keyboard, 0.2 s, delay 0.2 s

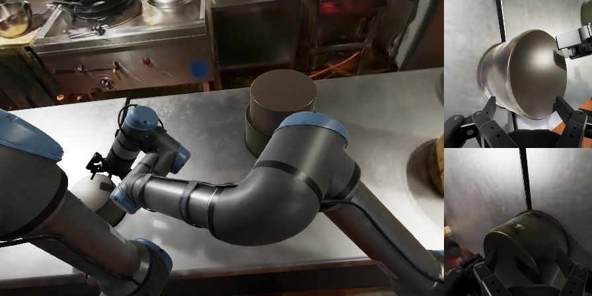R -442 730 469, -62 77 -12, 78 61 -10, 88. L -526 729 391, 60 78 20, 80 -59 -9, 88. Camera 827, -8 78 62, 99 10 0

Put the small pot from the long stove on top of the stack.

R> a2 s1 L> d2 w1
